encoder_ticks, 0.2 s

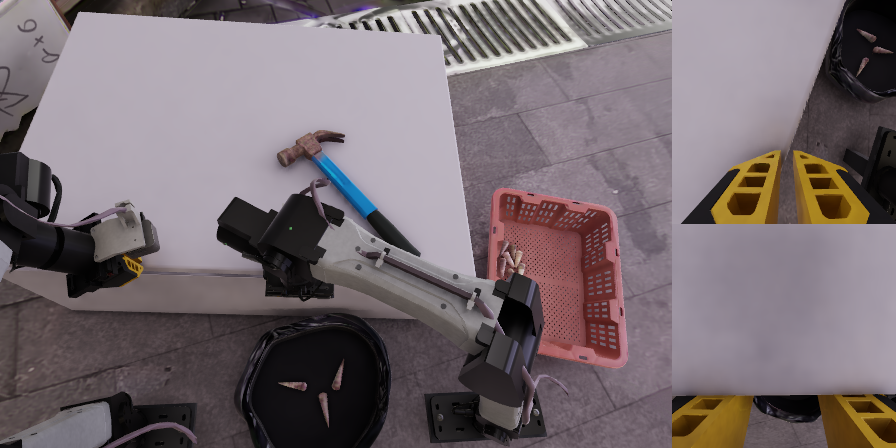R joints 60 115 108 -82 6 63, 209 19 285, 10 -3 -99, -5 -100 2, 47. L joints 10 77 69 -79 27 81, 234 277 315, 13 -43 -89, -95 -31 1, 8. Camera 13 12 926, 43 -8 -90, -4 -100 7
2726,3357,3282,1114,2117,2762,47,2158,2922,2834,1150,2353,2971,8

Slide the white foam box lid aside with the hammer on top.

2687,3386,3341,1127,2176,2736,47,2154,2929,2841,1150,2366,2978,8
